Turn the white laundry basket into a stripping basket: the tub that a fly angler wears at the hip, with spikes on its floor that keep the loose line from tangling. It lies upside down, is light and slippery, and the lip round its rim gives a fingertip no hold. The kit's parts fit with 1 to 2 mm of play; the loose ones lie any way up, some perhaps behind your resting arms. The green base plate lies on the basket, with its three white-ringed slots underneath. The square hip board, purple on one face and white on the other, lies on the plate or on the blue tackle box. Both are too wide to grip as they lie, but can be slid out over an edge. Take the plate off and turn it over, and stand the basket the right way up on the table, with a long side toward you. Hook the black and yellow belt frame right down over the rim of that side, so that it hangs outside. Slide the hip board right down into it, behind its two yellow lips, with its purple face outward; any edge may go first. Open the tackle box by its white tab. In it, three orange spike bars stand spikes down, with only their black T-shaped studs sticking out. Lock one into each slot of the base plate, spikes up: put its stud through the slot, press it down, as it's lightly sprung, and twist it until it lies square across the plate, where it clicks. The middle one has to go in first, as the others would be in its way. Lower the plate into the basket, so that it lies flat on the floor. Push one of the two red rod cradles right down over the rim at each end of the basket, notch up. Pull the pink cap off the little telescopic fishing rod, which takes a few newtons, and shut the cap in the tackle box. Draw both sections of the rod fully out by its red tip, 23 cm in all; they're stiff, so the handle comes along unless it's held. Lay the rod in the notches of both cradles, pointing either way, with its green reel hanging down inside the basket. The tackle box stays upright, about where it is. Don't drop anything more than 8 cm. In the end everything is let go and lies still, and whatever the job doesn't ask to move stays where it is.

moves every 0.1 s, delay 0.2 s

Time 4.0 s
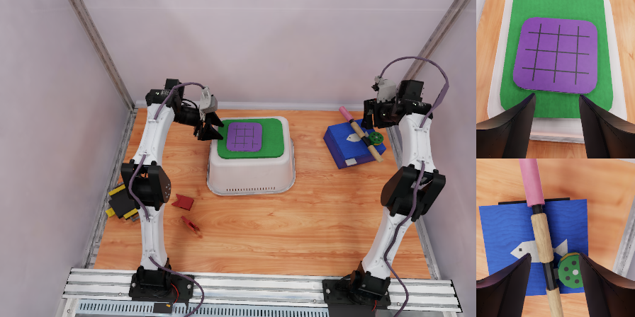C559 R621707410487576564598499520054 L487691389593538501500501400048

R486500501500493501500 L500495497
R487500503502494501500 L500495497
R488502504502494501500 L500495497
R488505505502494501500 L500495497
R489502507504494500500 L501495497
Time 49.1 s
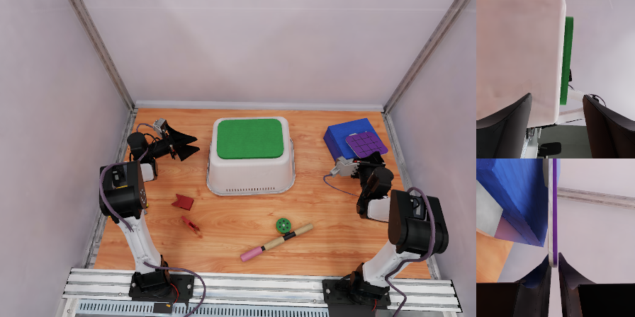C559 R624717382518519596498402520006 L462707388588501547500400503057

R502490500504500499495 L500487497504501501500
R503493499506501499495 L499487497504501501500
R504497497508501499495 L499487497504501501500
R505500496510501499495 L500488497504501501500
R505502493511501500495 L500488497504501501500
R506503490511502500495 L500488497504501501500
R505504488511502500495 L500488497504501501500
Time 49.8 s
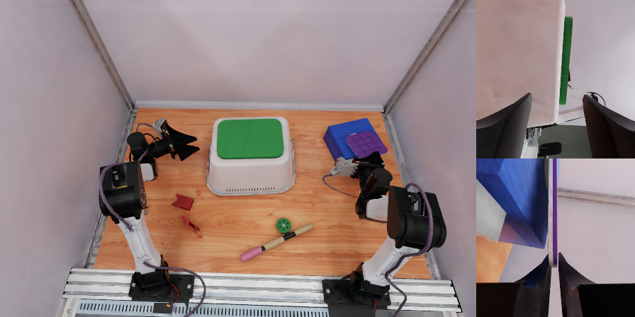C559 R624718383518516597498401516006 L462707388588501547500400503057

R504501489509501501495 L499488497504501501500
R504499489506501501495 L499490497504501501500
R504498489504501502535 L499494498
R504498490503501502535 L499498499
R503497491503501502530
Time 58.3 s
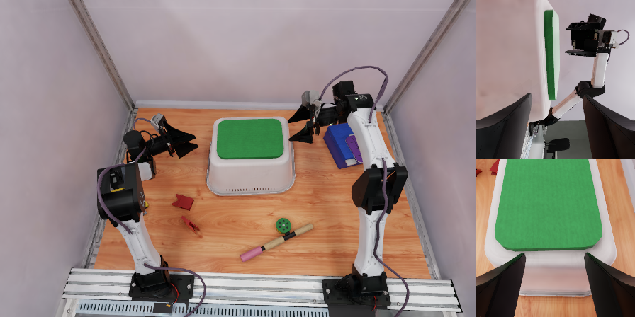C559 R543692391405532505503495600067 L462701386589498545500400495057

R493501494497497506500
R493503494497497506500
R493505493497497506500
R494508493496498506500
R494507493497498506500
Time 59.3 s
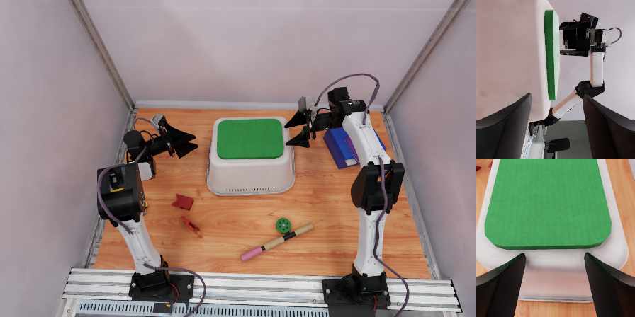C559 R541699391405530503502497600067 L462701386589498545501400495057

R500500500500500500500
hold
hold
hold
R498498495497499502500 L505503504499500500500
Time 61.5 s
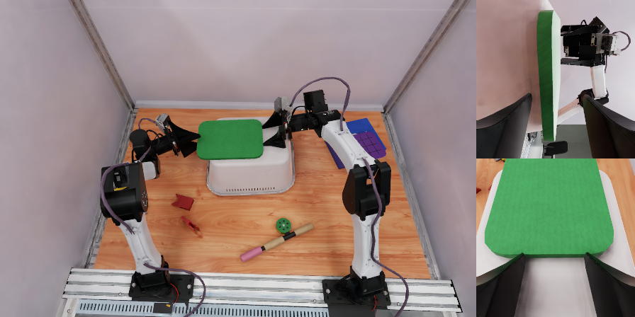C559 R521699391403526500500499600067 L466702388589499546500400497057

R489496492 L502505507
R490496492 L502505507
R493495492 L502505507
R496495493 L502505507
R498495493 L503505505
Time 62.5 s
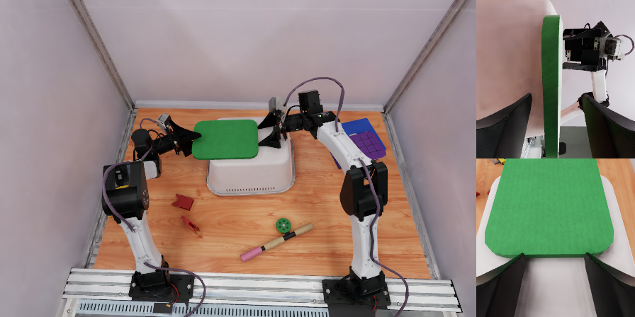C559 R517700391404526501501500600067 L466704390588499547500400498057

R499495493
R499495493
R499496494
R500496496
R500496497
R500496497
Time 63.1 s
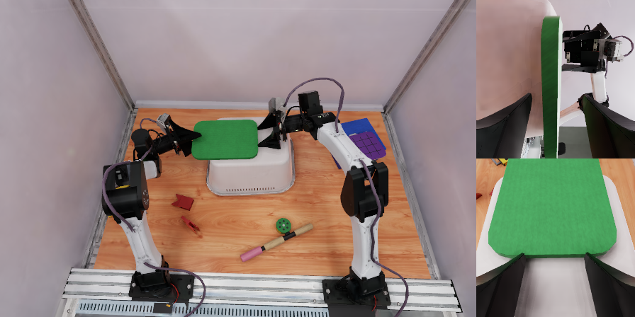C559 R517699390404526501501501600067 L466703390588499547500400499057

R500496497
R500496498
R500496498
R500496498
R500496498
R500496498
R500496498
R500496498
R500496498
R500496499
R500496499
R501497499
R501498500
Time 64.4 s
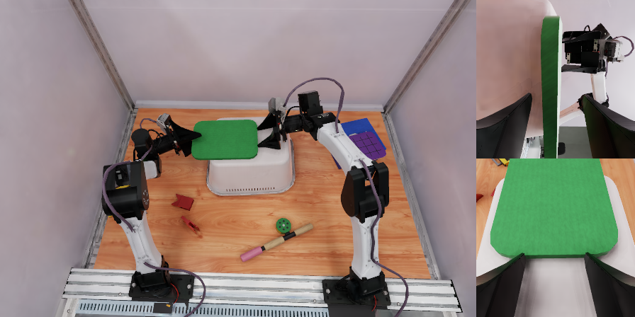C559 R517699390403526501501501600067 L466703390588499547500400499057

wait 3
R505487500 L500500500500500501460
R509475499 L500500500500500501460
R514461500 L500500500500500501460
R520449502503500501500 L500501500500500500481
R519460502503500501500 L500500500500500500487
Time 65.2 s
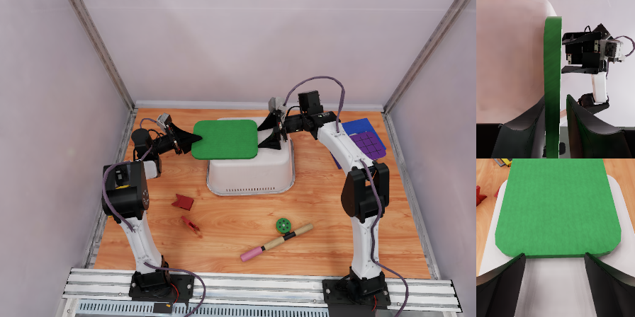C559 R517697388404527500501504600067 L466703390588499547500400499017

R530477501500501501489 L500500499500500500488
R539493501497502500489 L500500499500500500488
R538496501498502500491 L500500499500500500488
R535493502501503501491 L497489499
R530495501502502502492 L494477499
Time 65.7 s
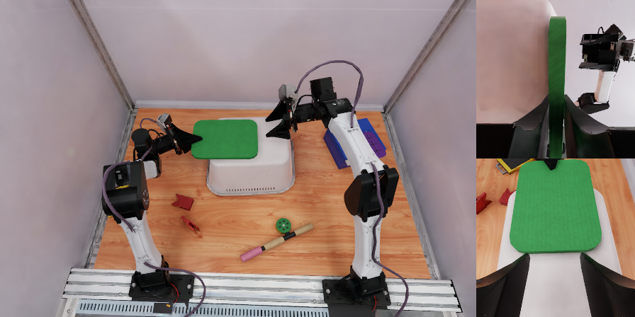C559 R525684389404527503503501600057 L466703390588499547500400499013

R533502500502505502480 L491465499
R538507499502507503485 L489453498
R534508502503507503490 L490454496
R533511509506509504483 L487452493504499503490
R530517512507510504484 L486454490504498504490
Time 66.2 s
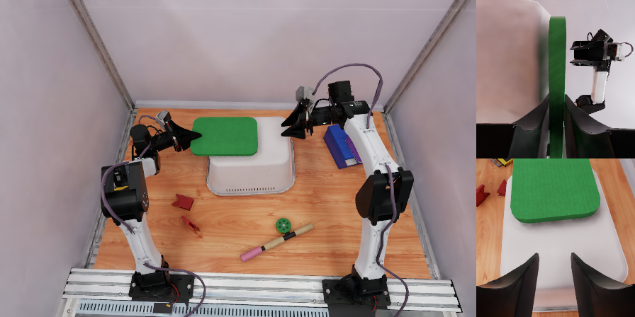C559 R538687388405528509511505599035 L466698391588500547499400501013

R531526510506512505488 L485454487503498506490
R522516513507509504500 L488463488503499505490
R521516516509511504489 L487460486505498507490
R521518518510512504489 L486460484505497509490
R525529514508515504493 L483456482506496510490
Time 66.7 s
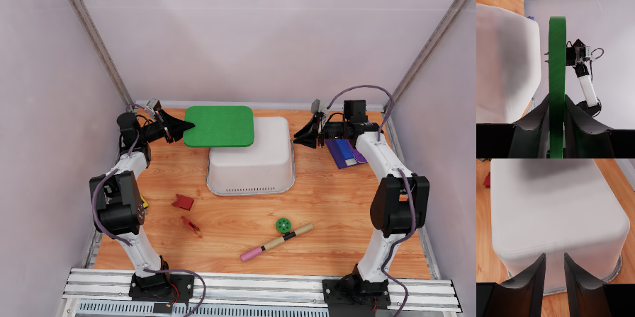C559 R549697387406526522524506597018 L462684390586502550504400496013

R521519517508512503500 L485461484506496509490
R519519520509513503493 L486462483507496510490
R520520520510514503493 L486468483506496511490
R522533516508516504500 L484467483506495513490
R518525515507514503500 L486472484505496511490
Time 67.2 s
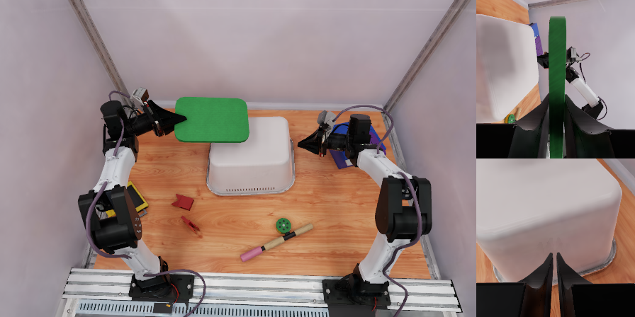C559 R554708387408521534536504593001 L458671387584507554515402489013

R518525518508514503500 L487472482506496512490
R518531519508515504500 L488474481506497513490
R519545516505516505500 L487474481507497514490
R519551514503515505500 L485471479509497517490
R519543515504515505500 L484471477511498519490
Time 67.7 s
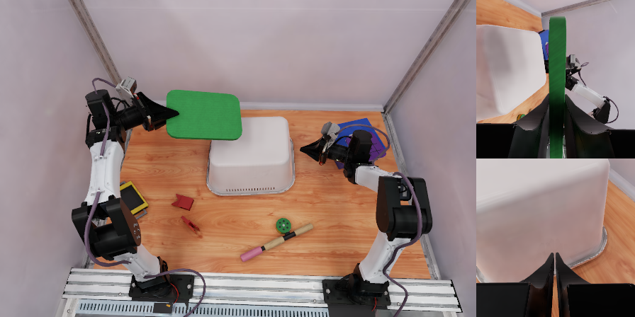C559 R558717387413515547547501588000 L453662385580515559530406483013

R517523515507512503500 L486474476511499520490
R513510513507509502500 L487478476511500520490
R511503512506506501500 L487486477510501520490
R510504510504505500500 L486491478509501521490
R510508508501505500500 L486496480510501522490
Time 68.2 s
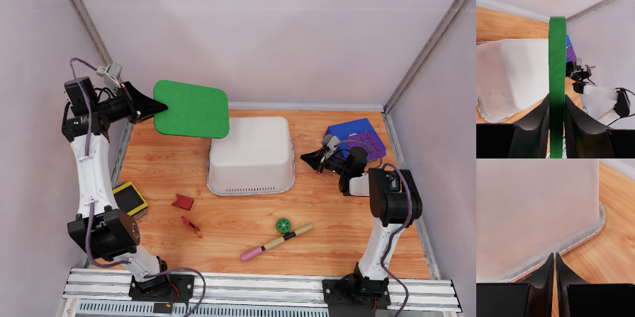C559 R561729388418510556557503582000 L447650381573523564551420470013

R509510507500505500500 L485500483510502523490
R509511507500504500500 L486507485509502522490
R509511507500504500500 L485507486510503523490
R509511506500504500500 L486510487511503523490
R509511506500504500500 L486508487513504523490
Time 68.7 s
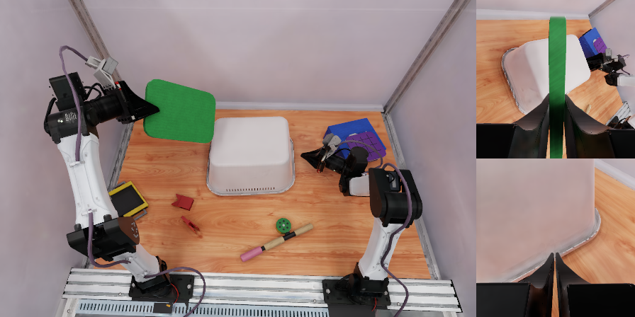C559 R561728388418509557557501582000 L443647376566532567570442458013

R509512506500504500500 L487507487514504524490
R509512506500504500500 L489506484515505524490
R509512506500504500500 L491507483515505524490
R509513506499504500500 L491508484516505524490
R509513506499504500500 L491511487516505524490
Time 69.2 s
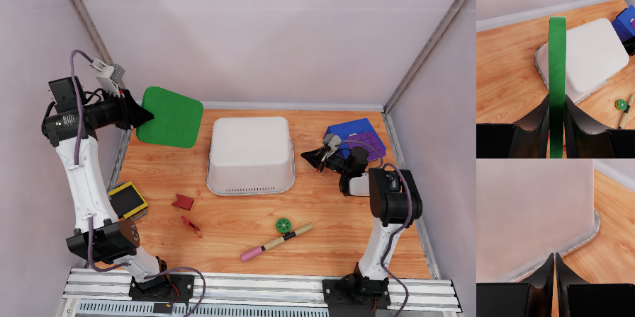C559 R561727389418508557557500582000 L438652375559540570581470449013

R509514506499504500500 L491511491518506525490
R509513506499504500500 L491512495519506525490
R509514506499504500500 L491512497520507526490
R509514506499504499500 L491513498520506526490
R509514506499504499500 L492513499521507526490
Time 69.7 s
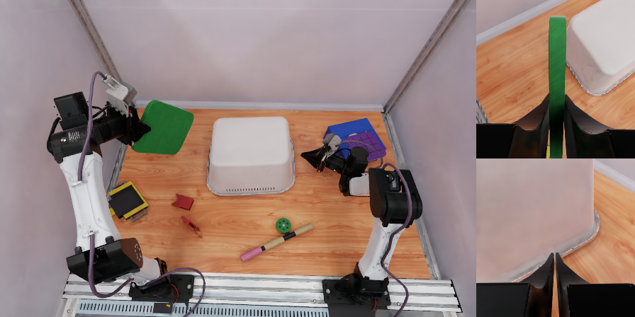C559 R561727389418508557557501582000 L435659370552546572582499442013

R509514506499504499500 L494514499521507526490
R509514506499504500500 L494514500521507527490
R509513506499504500500 L494515502522507527490
R508513505499503500500 L494516503522506527490
R507510505 L493518504522506527490
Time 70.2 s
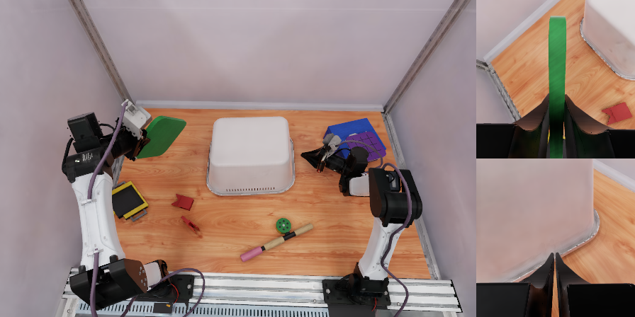C559 R561728389418508557557501582000 L433670367544547577574530439013

R506509505 L493518504522505527490
R506509505 L493517505522505527490
R506509505 L493518506523505528490
R506509505 L493518506523505528490
R506509504 L493519506523504528490
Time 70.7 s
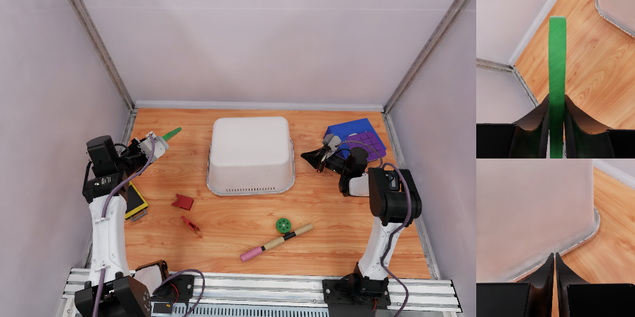C559 R561728389418509557557501582000 L432683366536545581557558442013

R505507504 L493519507523504528490
R504502504 L494518507524503528490
R502498504 L494518508525503528490
R502499503 L494516508524502527490
R502499503 L494503508522502522490
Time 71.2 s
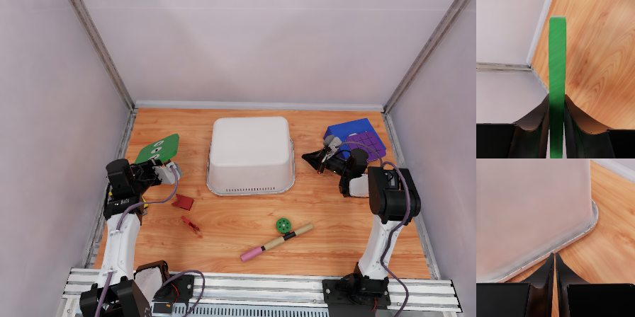C559 R563731389419509558559502581000 L431701365529542586534579450013

R502499503 L494497509520501517490
R502499503 L495495509517501513490
R502499503 L497500507514501510490
R501499503 L499502504511501508490
R501499503 L500500503509501506490
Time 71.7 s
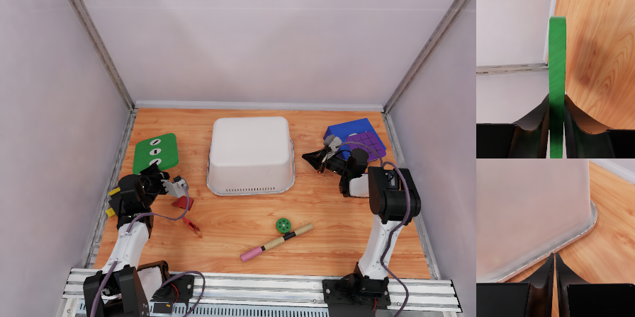C559 R563731389419509559559502581000 L430710366523535591516591461013

R501499503 L500497503509501504490
R502499503 L500497503508501503490
R501500502 L500500502507501502490
R501500502 L501502500506501502490
R501499502 L501502500506501502490
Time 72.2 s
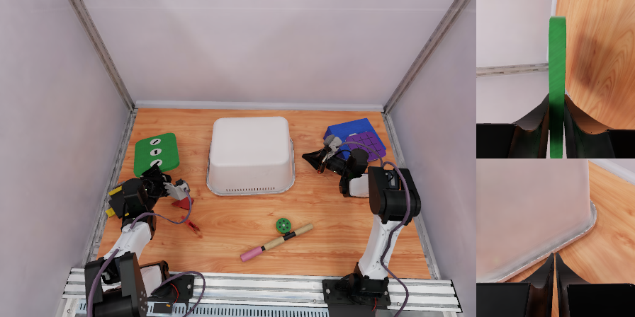C559 R563731389419509559559502581000 L429713367522532592512593465013

R501500502 L501499499505501502490
R501500502 L501496500505501502490
R501500502 L501493500505500502490
R501500502 L501493499505500502490
R501500502 L501494499505501502490
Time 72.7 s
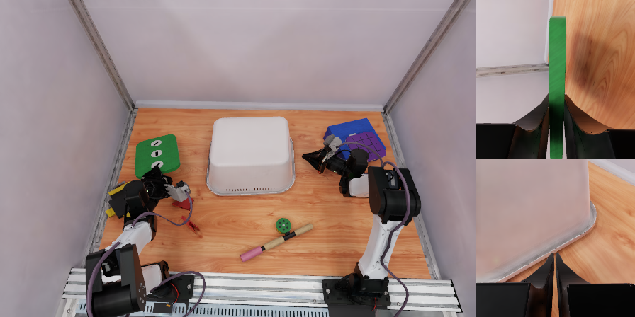C559 R563730389420509559559502581000 L429716367522532592512593465013

R501500502 L500495499505501501490
R501500502 L500495499504501501490
R501499502 L501496498504501501490
R500498502 L502496498504501501490
R500498502 L501496498504501501490
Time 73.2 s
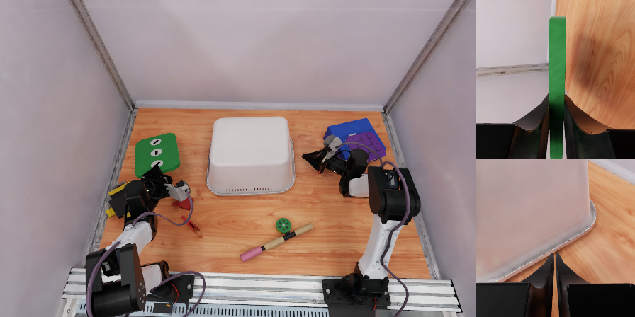C559 R563731389420509559559502581000 L429715367522531593511594466013

R500497502 L501496498504501501490
R500498502 L501496498503501501490
R500498502 L501497498503501501490
R500498502 L501496498503501501490
R500497502 L501497498503501501490
R500497502 L500497498503501501490
R500497502 L501497498503501501490
R500497502 L501497498503501501490
R500497502 L501496498503501501490
R500497502 L501497498503501501490
R500497502 L501497498503501501490
R500498501 L501497498503501501490
L501496498503501501490
L500497498503501501490
L500496498503501501490
L501496498503501501490
L502496499503501501490
L502504499502501501490
L501512499501501501490
L500512499
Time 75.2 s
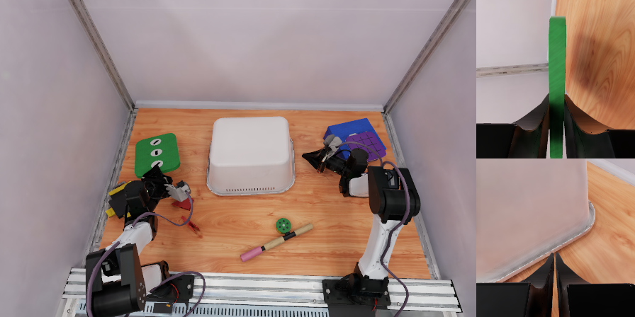C559 R563731390420509559559501581000 L429715367522530593511594467013

L500513499500501501490
L500507500
L500504501503501501490
L501505500503501501490
L501504500503501501490
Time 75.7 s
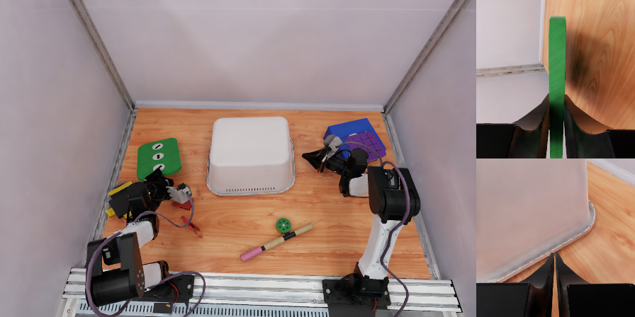C559 R563731390420509559559501581000 L429722367522534591511592463013

L501502500504501501490
L500502500504501501490
L500503499504501501490
L501504499503501501490
L502503498
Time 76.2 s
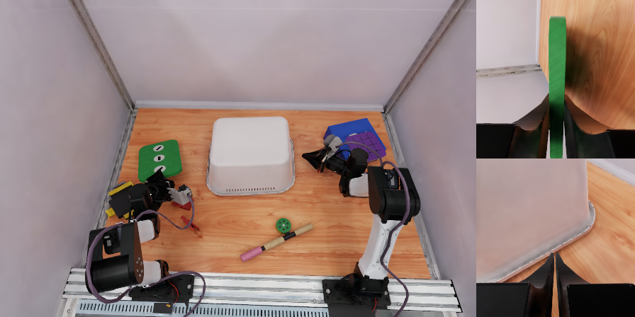C559 R563731390420509559559501581000 L429725367522534592510592463013

L502502497
L501501497
L501501497
L501501497
L501501497
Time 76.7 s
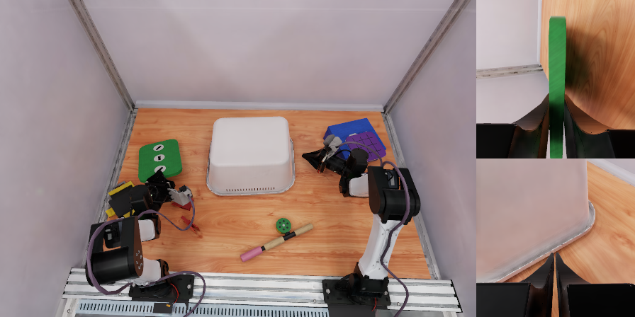C559 R563731390420509559559501581000 L429726368522533592509593465013

L501501497
L501501497
L501501497
L502501497
L502501497
L502501497
L501501497
L501501497
L501501497
L501500497
L502500498
L502500498
L502500498
L502500498
L502500498
L502500498
L501500498
L501500498
L502500498
R498508500 L502500498501501500540
R497517500 L502500498500501500540
R493521500 L501500498500501500540
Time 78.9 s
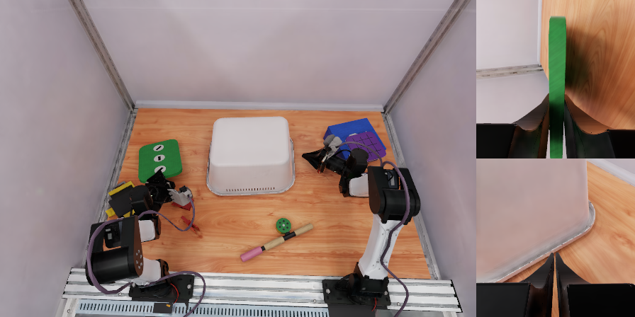C559 R563731390420509559559501581000 L429726367522532592509593465015

R489526499 L501502498500501499535
R485522499 L501502498500501499531
R480516498 L502502498500501499520
R483511498 L502509499493501497500
R489509499 L502515501487501495500
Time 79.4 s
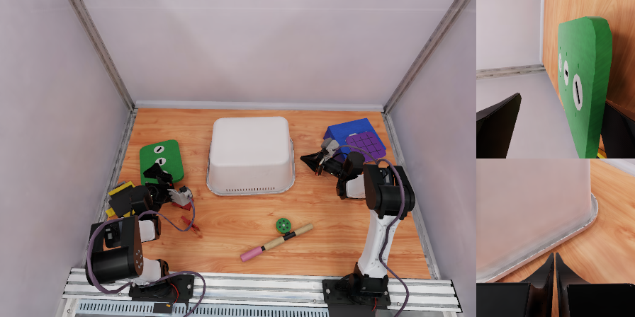C559 R561736390420509560560501580000 L429725367522531592508594466083

R495508499 L501520502482501494500
R497508498 L500519505480501493500
R496509498 L503515497482501493500
R496509498 L505514487483501493500
R496509498 L509510476487501494500
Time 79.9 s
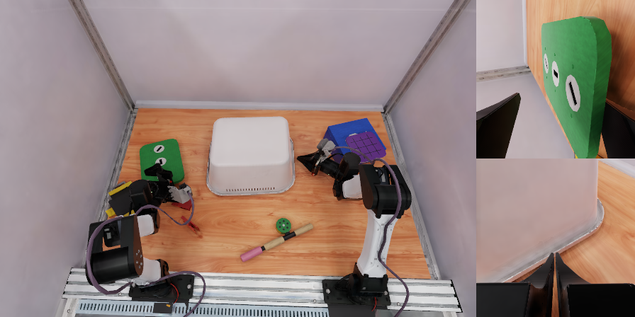C559 R559736390420508560560500580000 L429730369523543588511588454084

R496509498 L510504472491501495500
R496509498 L511498470495501496500
R496509498 L512499467494501495500
R496509497 L512490470494501495500
R496509497 L511479473493500495500
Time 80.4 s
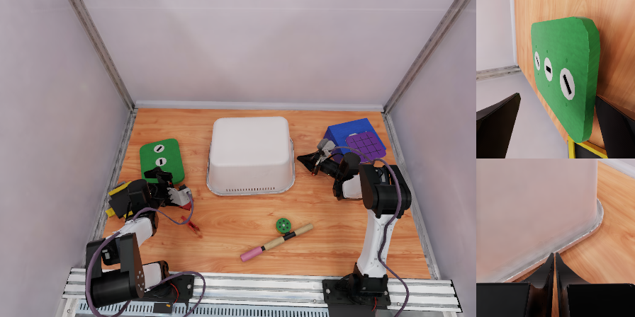C559 R559736390420508560560500580000 L430728363523548584512585448084

R496509498 L510485478492500495500
R496507498 L509482480491500494500
R496506498 L510480482489500493500
R496506498 L513486490487501489491
R496506498 L517491498486502486491
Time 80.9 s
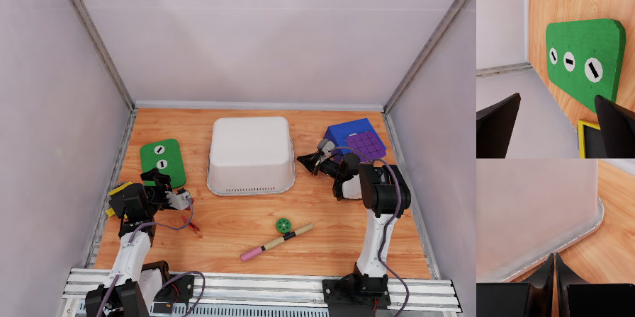C559 R559737390420508560560500580000 L432717357524546585512586450084

R496506498 L520504505483503483485
R496506498 L523512506482504481491
R496506498 L524509508483505480485
R496505498 L524502510485505480491
R497503498 L525499511485505479485
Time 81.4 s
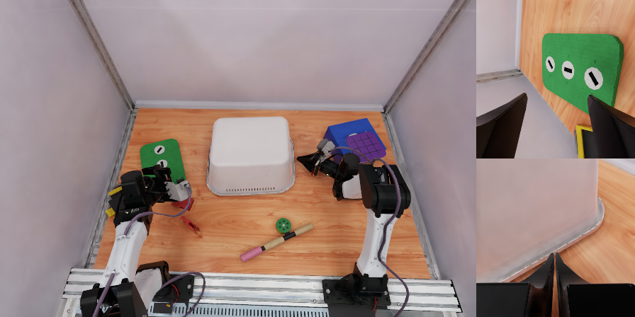C559 R559737390420508560560501580000 L435713360530553579519578440066

L526499511485505479490
L527500510485505479484
L528501509484505479490
L528500509484505478485
L528499509484505478490
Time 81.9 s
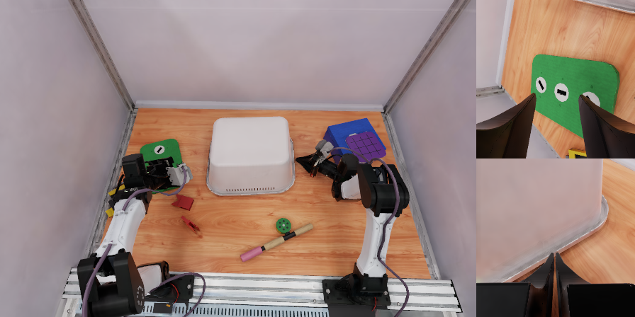C559 R558738390420509559560501580000 L441712367543556571529566430045

L528499509484505478484
L528499508484506478490
L529498507483506478485
L528497507483506478491
L529496506483506478487
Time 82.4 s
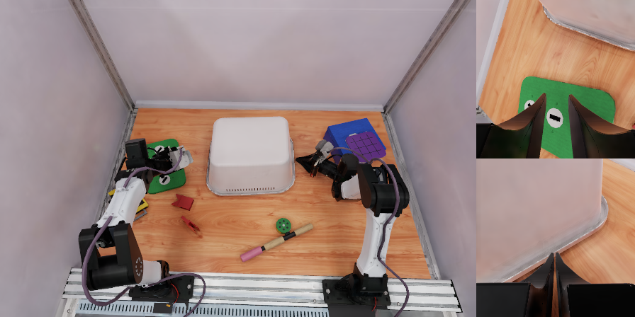C559 R558738390420509559560501580000 L447712376556555562537550422023

L529496505483506478493
L528497504483506478487
L528496504483506479493
L527496504483506479500
L528494504483506479500
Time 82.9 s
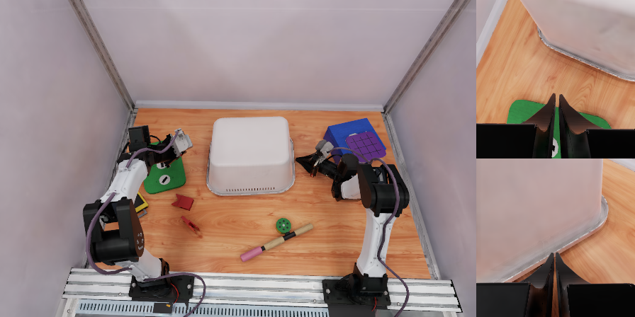C559 R558738390420509559560501580000 L453711383569550553541534415001

L528494503482506479500
L528494503482506479500
L529497499484506482500
L529499495486505485500
L528500492489504488500
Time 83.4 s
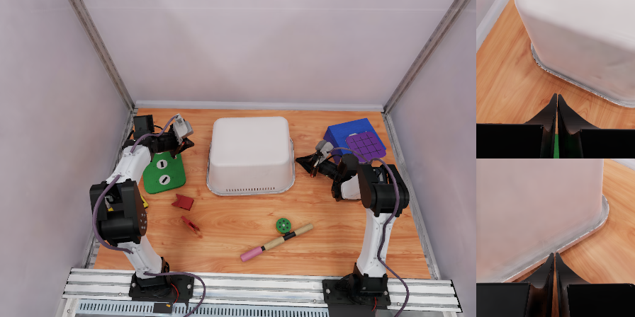C559 R558738390420509559560501580000 L460711390579543544541517410000

L523497493492503490500
L518498494494503492500
L516501493494502493500
L516505492493502494500
L517507490493502494500
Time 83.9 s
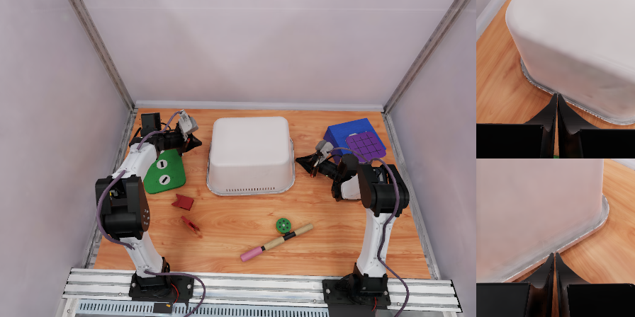C559 R558738390420509559560501580000 L466710391582539541540509409000

L517509490492502495500
L514509490492502495500
L511507491493502496500
L507508491493501496500
L506509490492501497500
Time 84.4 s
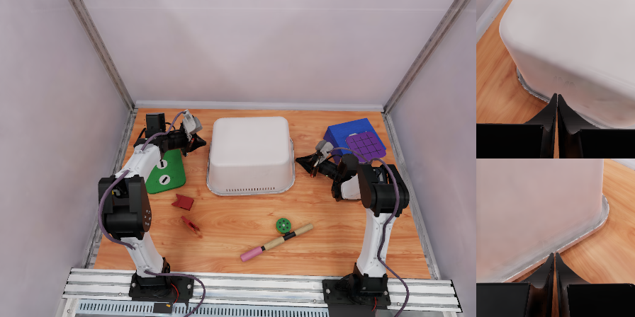C559 R558738390420509559560501580000 L470710391584538540540509409000

L505509490492501497500
L505508490492501497500
L505508490492501497500
L505508490492501497500
L505508490492501497500
L505508490492501497500
L505508490492501497500
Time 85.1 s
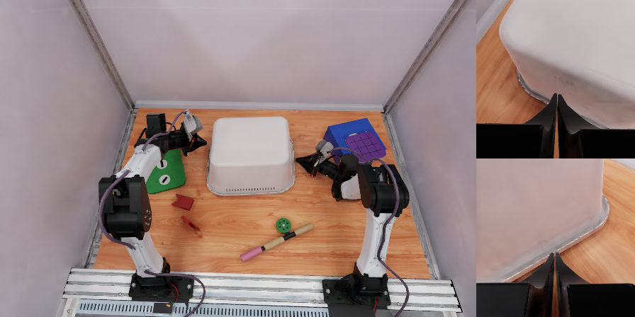C559 R558738390420509559560501580000 L470711391584537540540509409000

L505507491493501497500
L504505492495502498500
L503502494497502498500
L503501495498502498500
L502500495498502498500
